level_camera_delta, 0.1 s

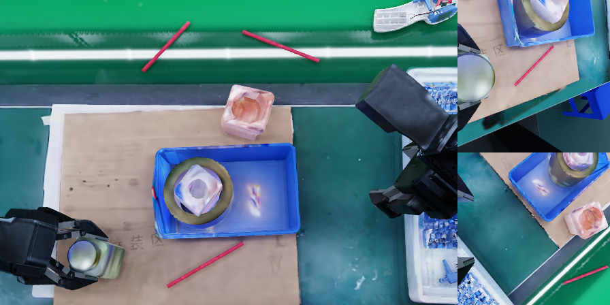R 174 664 133, -22 96 16, 64 2 77, 62. L -221 758 46, 63 77 -13, -20 0 -98, 48. Camera 844, -4 97 24, 100 4 0

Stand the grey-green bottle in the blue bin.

R500500500500500500501 L505474502500500500487
